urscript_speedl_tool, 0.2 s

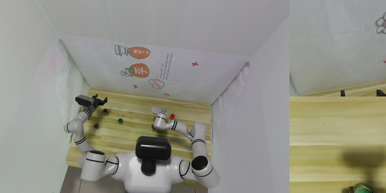R 96 1246 340, 2 99 14, 99 0 -15, 35. L -293 1042 487, 23 57 79, 95 2 -30, 64. Camera 1280, 0 90 43, 100 0 0

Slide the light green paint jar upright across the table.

speedl(in_tool([-0.024, -0.052, -0.004, 0.01, 0.00, -0.01]), a=5) # right
rq_move(144) # right
speedl(in_tool([0.000, 0.000, 0.000, 0.00, 0.00, 0.00]), a=5) # left
rq_move(0) # left
